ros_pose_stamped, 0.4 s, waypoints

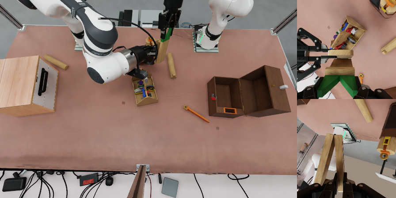R 371 54 397, -69 61 -39, -48 -79 -39, 13. L 355 109 455, 42 -10 -90, -69 61 -39, 61. Camera 836 32 936, -32 -1 -95, -2 100 0
right_pose: {position: {x: 0.3714, y: 0.0540, z: 0.3973}, orientation: {x: -0.825, y: 0.118, z: 0.463, w: 0.303}}
right_gripper: {position: 0.0129}
left_pose: {position: {x: 0.3546, y: 0.1087, z: 0.4548}, orientation: {x: -0.418, y: 0.881, z: -0.138, w: 0.172}}
left_gripper: {position: 0.0610}

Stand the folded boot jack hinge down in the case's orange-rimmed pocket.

right_pose: {position: {x: 0.3711, y: 0.0530, z: 0.3967}, orientation: {x: -0.826, y: 0.120, z: 0.458, w: 0.305}}
right_gripper: {position: 0.0279}
left_pose: {position: {x: 0.3551, y: 0.1091, z: 0.4528}, orientation: {x: -0.417, y: 0.882, z: -0.135, w: 0.172}}
left_gripper: {position: 0.0206}
